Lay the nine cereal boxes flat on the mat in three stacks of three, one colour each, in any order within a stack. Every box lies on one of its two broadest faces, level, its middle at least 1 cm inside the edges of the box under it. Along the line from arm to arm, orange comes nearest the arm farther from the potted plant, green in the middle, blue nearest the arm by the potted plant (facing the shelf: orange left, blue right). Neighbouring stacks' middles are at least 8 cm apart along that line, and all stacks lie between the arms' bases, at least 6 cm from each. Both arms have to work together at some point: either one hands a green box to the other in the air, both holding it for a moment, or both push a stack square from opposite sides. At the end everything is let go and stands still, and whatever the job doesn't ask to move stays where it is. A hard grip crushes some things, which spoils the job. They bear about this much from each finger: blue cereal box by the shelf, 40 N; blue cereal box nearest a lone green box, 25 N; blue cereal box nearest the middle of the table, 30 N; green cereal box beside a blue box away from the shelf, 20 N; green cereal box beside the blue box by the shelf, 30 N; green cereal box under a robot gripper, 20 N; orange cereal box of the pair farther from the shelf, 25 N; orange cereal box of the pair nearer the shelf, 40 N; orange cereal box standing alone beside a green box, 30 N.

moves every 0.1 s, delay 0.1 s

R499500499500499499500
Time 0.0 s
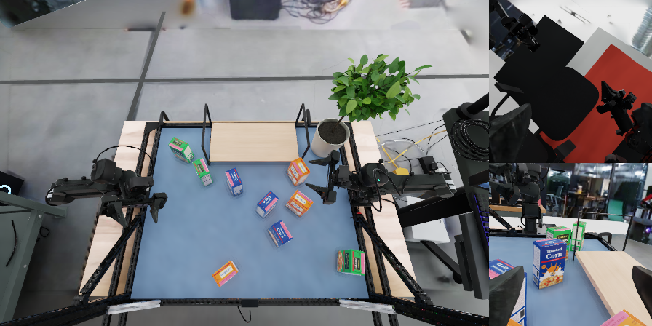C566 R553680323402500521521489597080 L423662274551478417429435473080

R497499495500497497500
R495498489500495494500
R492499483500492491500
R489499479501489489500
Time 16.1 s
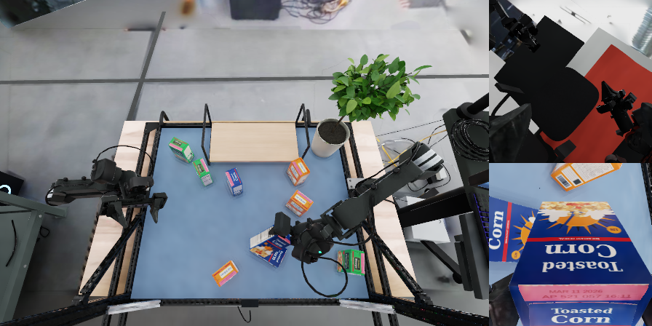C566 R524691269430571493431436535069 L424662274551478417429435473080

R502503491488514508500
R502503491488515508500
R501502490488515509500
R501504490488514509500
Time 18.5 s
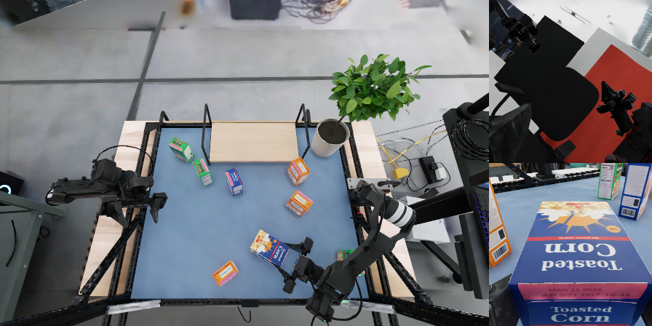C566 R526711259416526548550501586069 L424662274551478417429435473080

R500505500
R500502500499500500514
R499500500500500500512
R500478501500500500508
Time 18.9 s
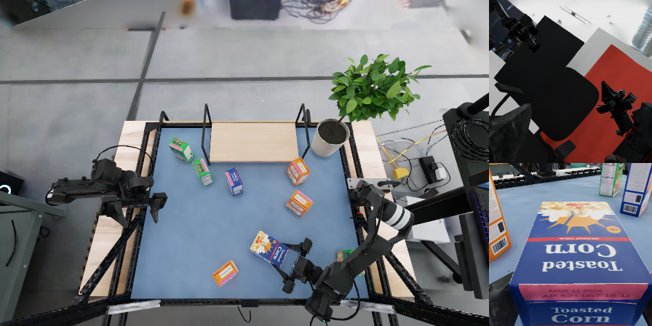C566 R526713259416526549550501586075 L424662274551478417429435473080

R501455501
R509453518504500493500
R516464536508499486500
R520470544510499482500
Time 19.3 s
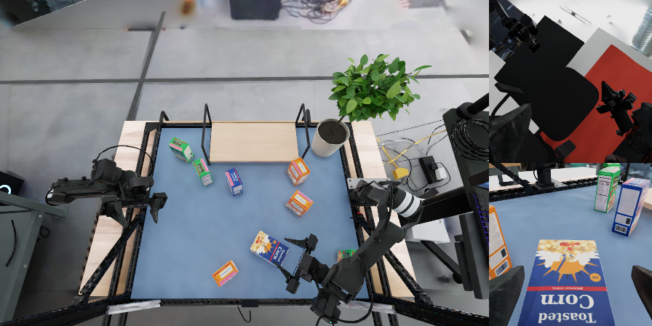C566 R528698263418529549550495586079 L424662274551478417429435473080

R520470544509499482500
R520469543508498482500
R520470544508498481500
R520470544508497481500
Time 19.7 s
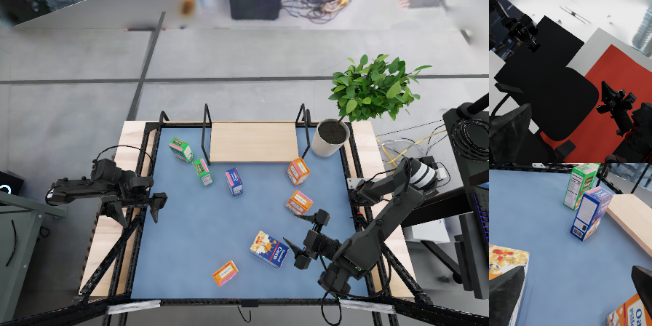C566 R536685280426543552544472585079 L424662274551478417429435473080

R521469543507497482500
R521468543507496481500
R521468543506496481500
R513481526503498489500
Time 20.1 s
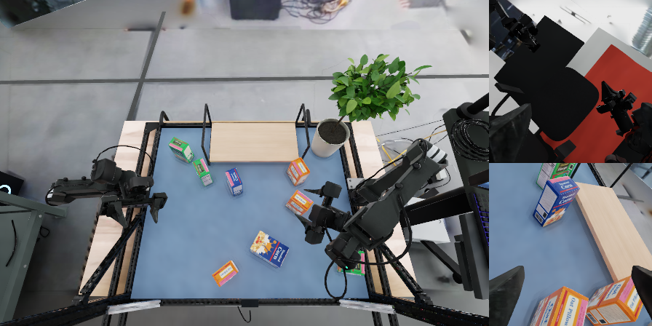C566 R543673295435554554533456584079 L424662274551478417429435473080

R505494508501499496500
hold
hold
hold
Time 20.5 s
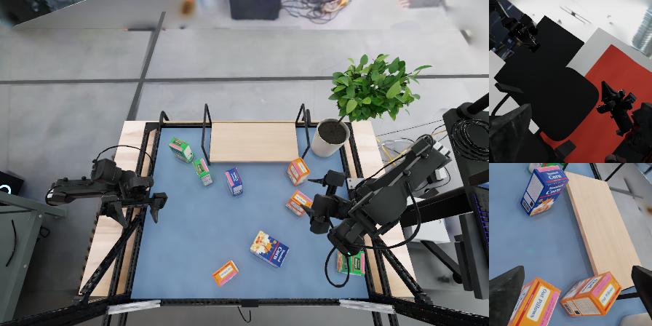C566 R546669302440559554526451583079 L424662274551478417429435473080

hold
R500502500500500499500
R499505501501499495500
R499510501503497489500
R499514502503495483500
R499519503503493478500
R500522503502492475500
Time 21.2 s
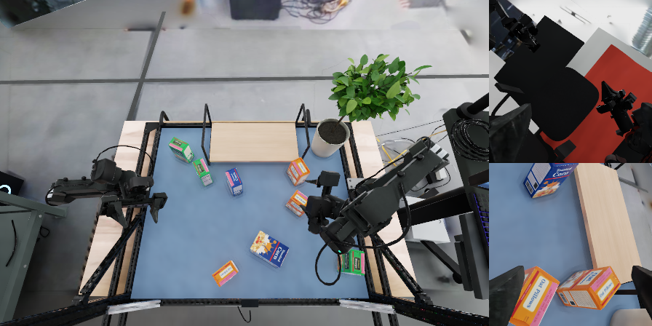C566 R546673302449568553513445582079 L424662274551478417429435473080

R501523503501490473500
R502524502499488472500
R503524502496487471500
R504524502494487472500
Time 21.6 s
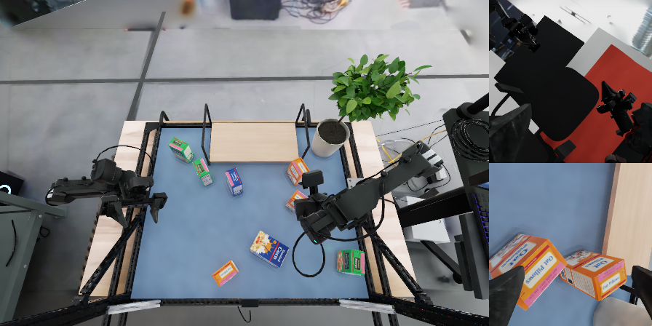C566 R546683304471583547480447582079 L424662274551478417429435473080

R504522500492487473500
R503519499490487476500
R503517499488487478500
R502514499488488482500
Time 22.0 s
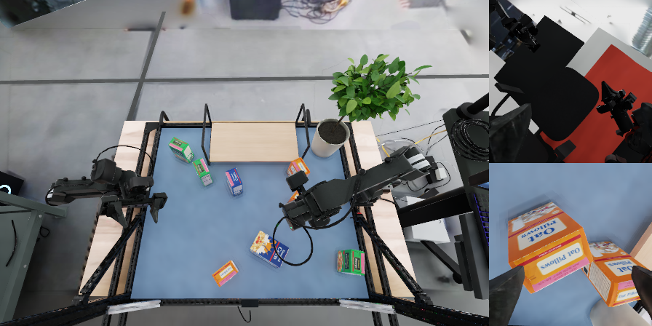C566 R547691304497594533450470581079 L424662274551478417429435473080

R501511498488490485500
R501509498490492489500
R502506498492494492500
R500503499495497495500
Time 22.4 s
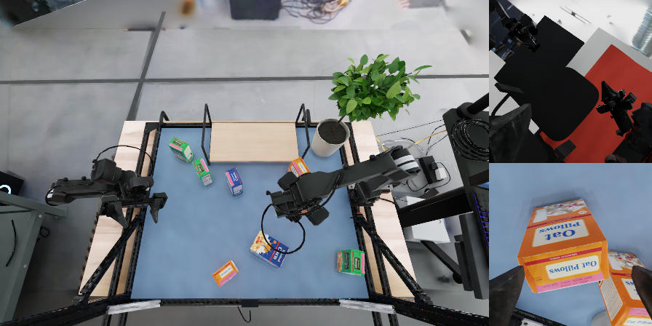C566 R548696303512598518437493577079 L424662274551478417429435473080

R500501500498499498500
hold
hold
hold
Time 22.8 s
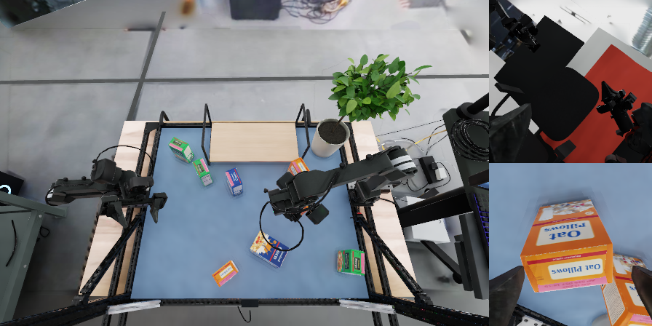C566 R548696303515598515435498576079 L424662274551478417429435473080

hold
R501501499501496499500
R504502498501491497500
R505503497502489496500
R505502498502489496500
R503505499501494498500
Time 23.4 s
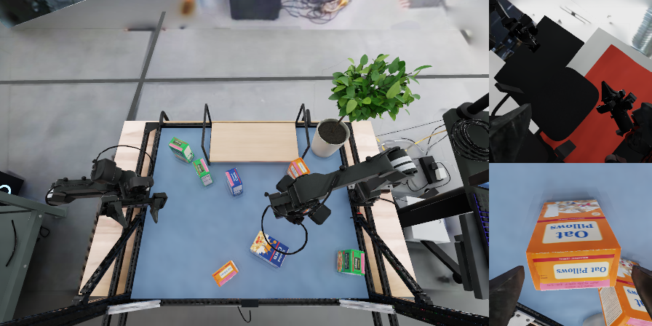C566 R549697302516597518427499568079 L424662274551478417429435473080

R502507501
R502509502
R501510501
R501511501
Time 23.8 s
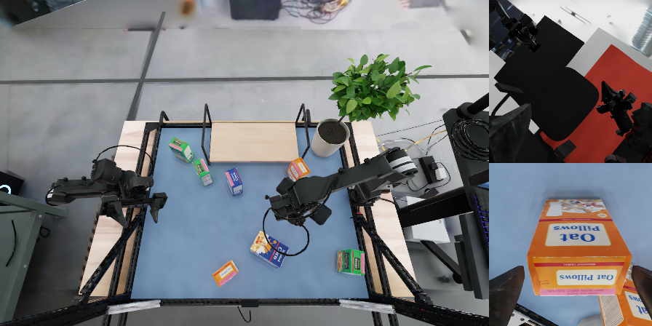C566 R550700302517597519424500566079 L424662274551478417429435473080

R501511502
R502511502
R501511502
R501510501
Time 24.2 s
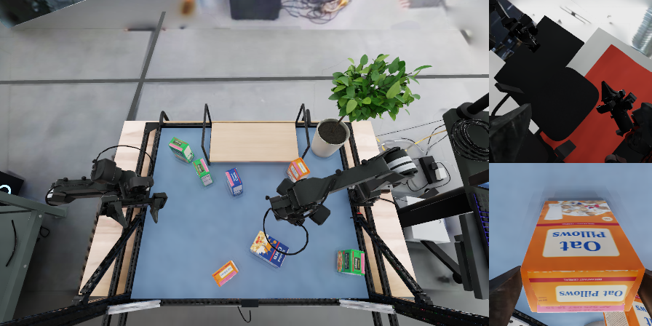C566 R551704303517597519425500566079 L424662274551478417429435473080

R501509501
R501506501500499499495
R500502501500499500495
R500499501501500500491
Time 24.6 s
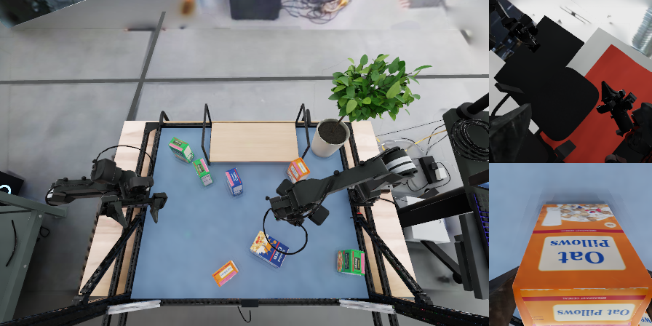C566 R551707303517597519424500565077 L424662274551478417429435473080

R501498500501500500491
R501484500500500500492
R500472500500500500495
R491472497495503506500
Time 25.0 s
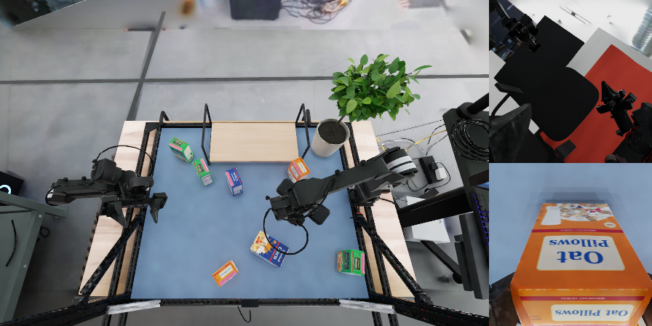C566 R551705303517597520424500565069 L424662274551478417429435473080

R483480493490505511500
R478484490487506514500
R478483490487507515507
R478483491487506515500
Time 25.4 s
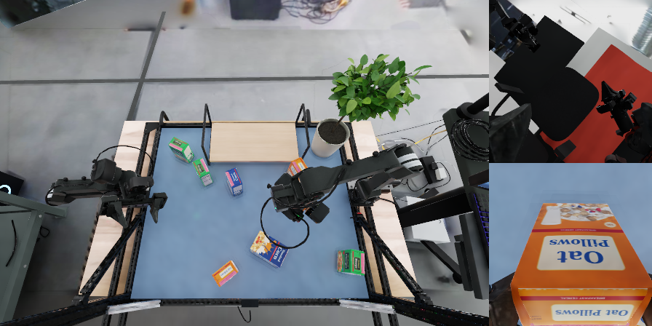C566 R545695301503600506429498570069 L424662274551478417429435473080

R478483492487506515500
R478483491487504514500
R478483491487504514500
R478483491486504514500
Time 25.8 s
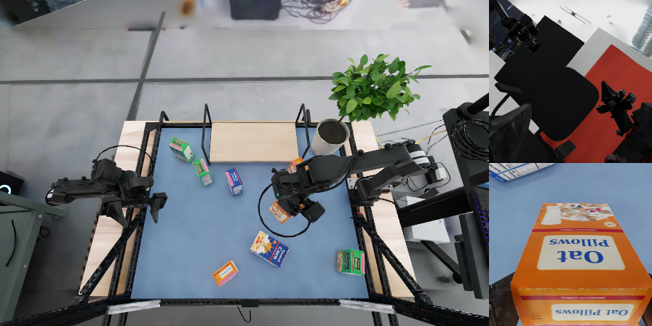C566 R536689298483598489435497576069 L424662274551478417429435473080

R478483491486503515500
R479483490486502515500
R479482490486501515500
R488490495491501508500
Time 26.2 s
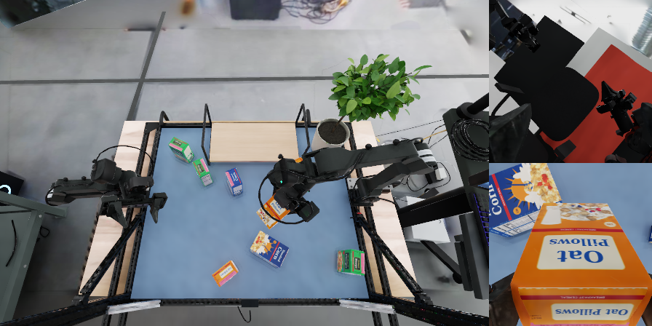C566 R527682294463588472439499579069 L424662274551478417429435473080

R496496499497500503500
hold
hold
hold
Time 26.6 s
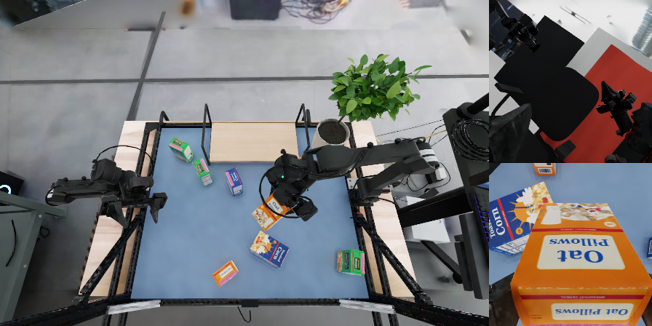C566 R525680294458585468440501580069 L424662274551478417429435473080

hold
R495501498
R482502495499500502500
R465504491497501505500
R450507487495501507500
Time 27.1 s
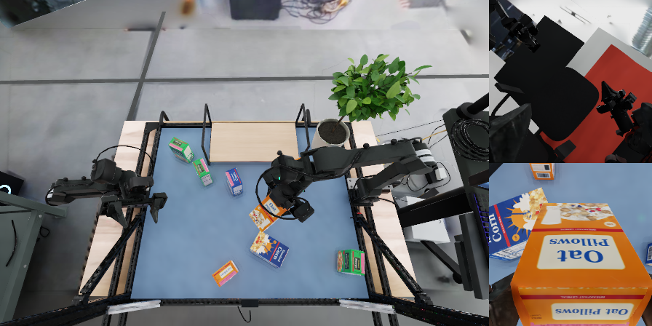C566 R520681292457584467440500580069 L424662274551478417429435473080

R438511482493500508500
R430517478492499509500
R426522475491499510500
R427527474491499511500
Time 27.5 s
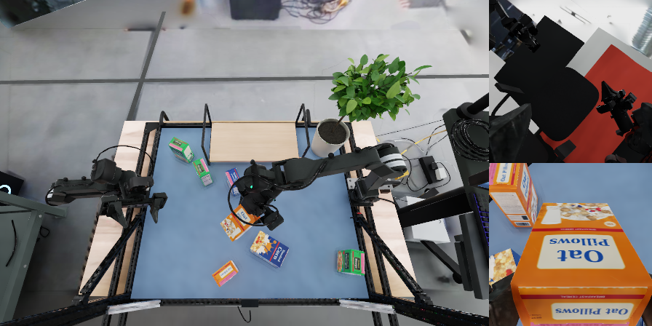C566 R495687285447575459440501580069 L424662274551478417429435473080

R432531475491499511500
R439535475491498510500
R448537476491498509500
R459535478492498508500
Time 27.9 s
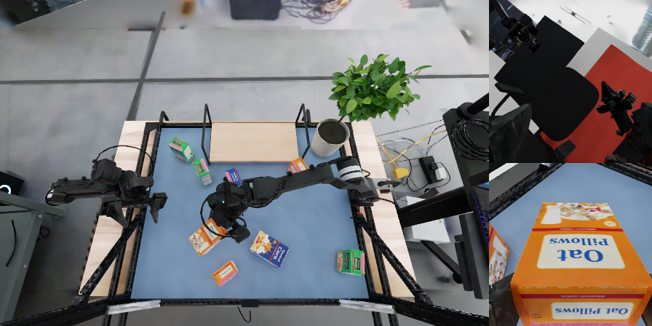C566 R469701275438561450438502579069 L424662274551478417429435473080

R469531483493498507500
R478523487495498505500
R488515491497499503500
R495506497
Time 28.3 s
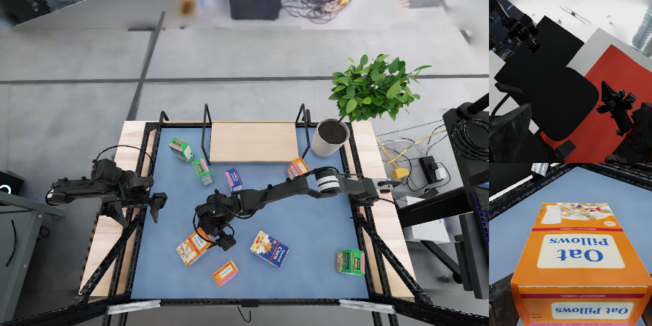C566 R458713269435551444436503577069 L424662274551478417429435473080

hold
hold
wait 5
R500505500496498506500
R499510499491496513500
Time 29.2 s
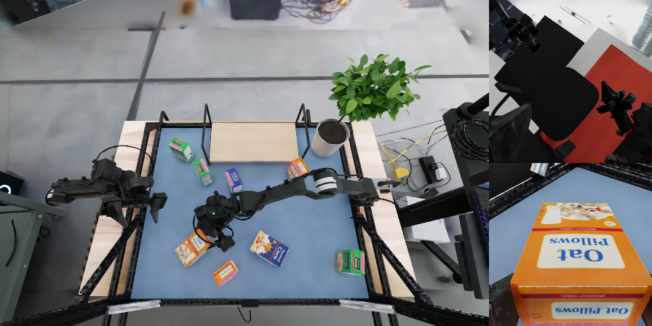C566 R457715268434549443436503577069 L424662274551478417429435473080

R499513499489494516500
R500513499490493516500
R500511499494496510500
R500511500498499504500
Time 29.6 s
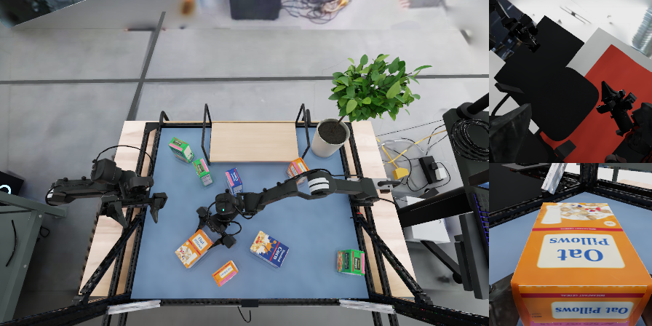C566 R457719268431527433430500572069 L424662274551478417429435473080

R500507499
R500506499
R500503500500500500514
R500501500500500500512
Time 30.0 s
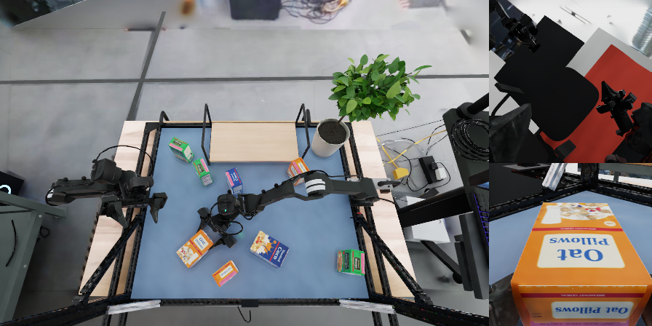C566 R457723268431525432430500571070 L424662274551478417429435473080

R501478500500500500508
R501455500
R511454517502507497500
R520463534504515495500
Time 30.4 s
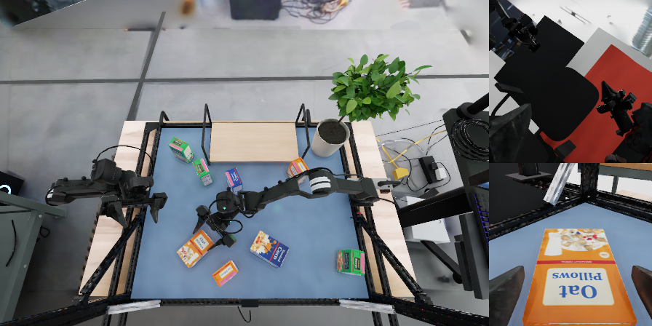C566 R457712269430526433431500572079 L424662274551478417429435473080

R524471543505519493500
R524470542505519493500
R525469541504518492500
R525470541503518492500
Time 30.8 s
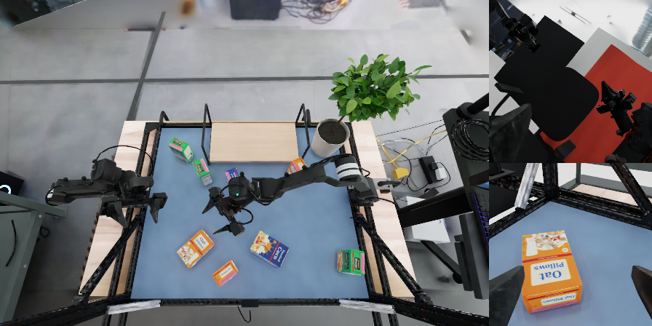C566 R465700283420535451447500585079 L424662274551478417429435473080

R525470541502511495500
R525469541501504499500
R516482524
R506495507
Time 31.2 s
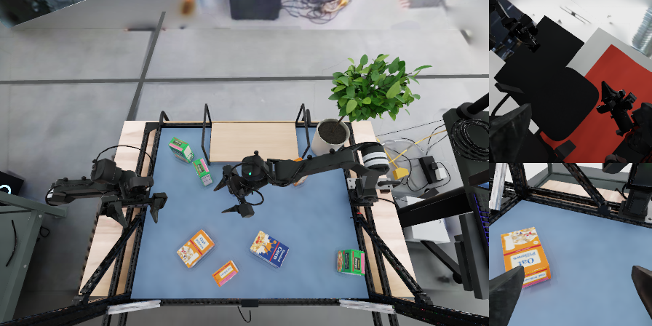C566 R475686301416542465462500593079 L424662274551478417429435473080

R501501497
R500500500
hold
hold
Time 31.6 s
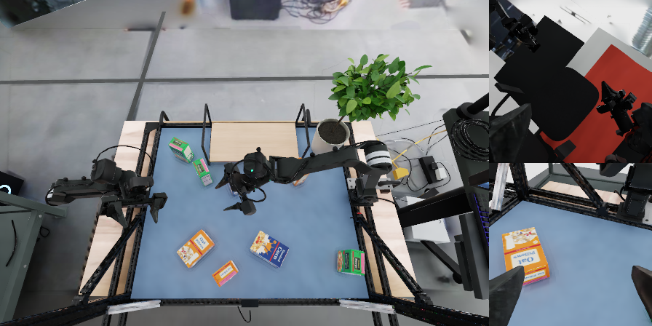C566 R476685301416542465461500592079 L424662274551478417429435473080

hold
R503504510
R513512533501500499500
R527520558
R538524566
R540522557
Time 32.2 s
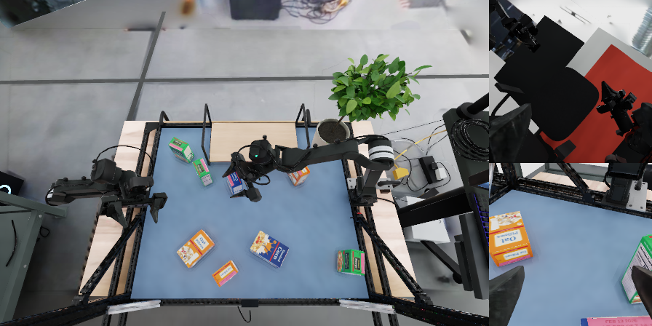C566 R484691317416543466462500593079 L424662274551478417429435473080

R529512536
R513505514
R503500502
hold
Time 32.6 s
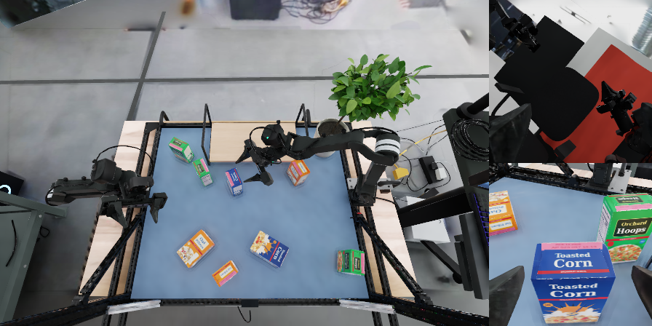C566 R493695329416542466462500592079 L424662274551478417429435473080

hold
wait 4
R498503499500499500500
R497505497501498500500
R495508496
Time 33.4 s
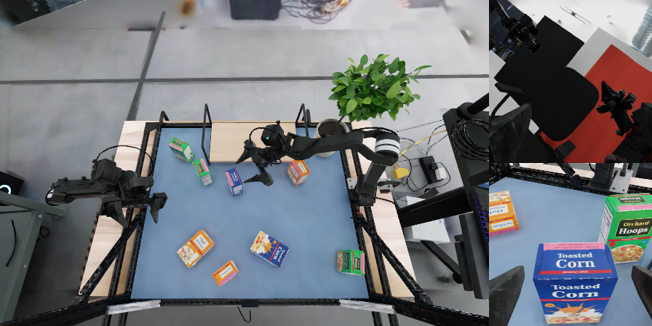C566 R493695329416542465462500592079 L424662274551478417429435473080

R493509497
R492510498
R492510498
R492510497
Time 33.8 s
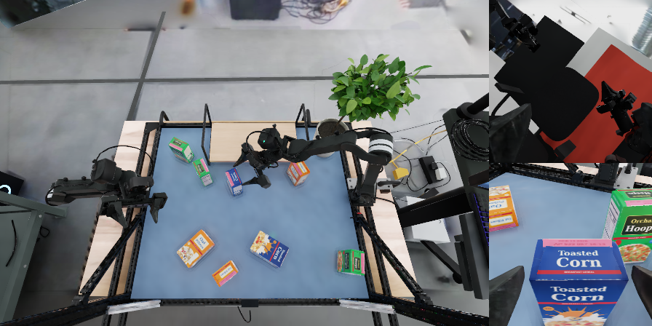C566 R491699327417542464460499592079 L424662274551478417429435473080

R492510497
R492509497
R493509497
R494508497
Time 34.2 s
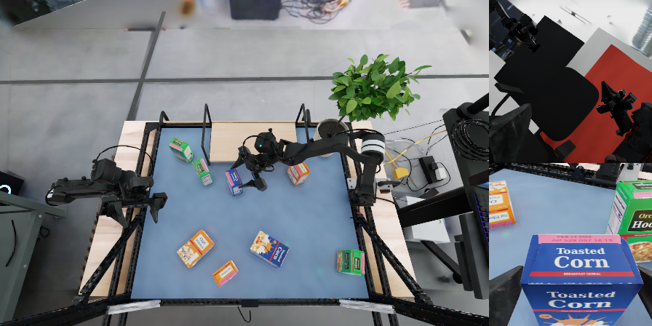C566 R488703326417542464460499592079 L424662274551478417429435473080

R494506498
R497504500500501501495
R498502499500500501495
R500500499499500500491
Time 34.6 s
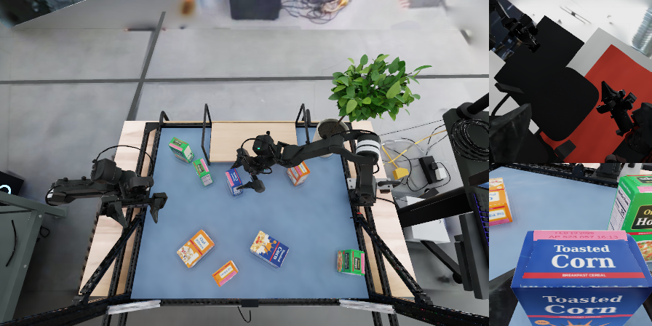C566 R486706326416542464460499592077 L424662274551478417429435473080

R500499500500500499491
R500484500500500500492
R501470500500500500493
R503468495507497499494
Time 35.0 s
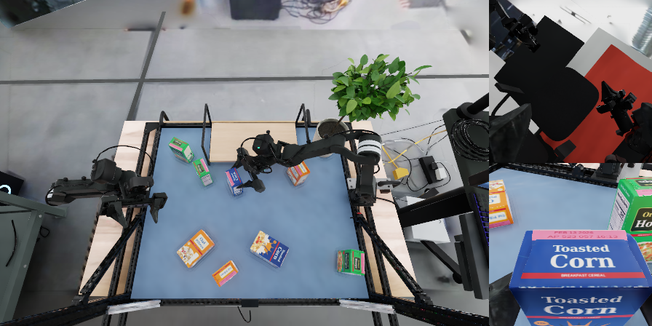C566 R486703326417542464460500592071 L424662274551478417429435473080

R506474490514493497495
R508478487518490496506
R509477488517490496500
R508477488517490496500
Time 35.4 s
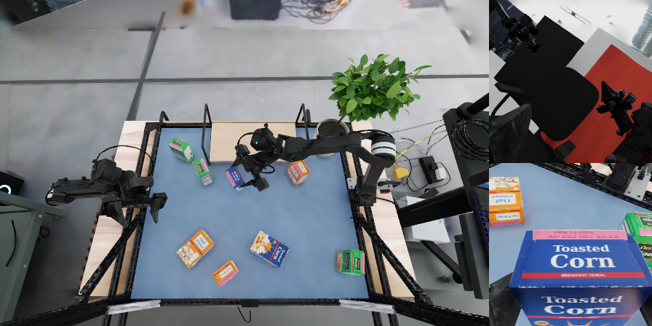C566 R488692322423552464451486586071 L424662274551478417429435473080

R508477488517490496500
R509477488517489496500
R509476488517489497500
R505485493510493498500
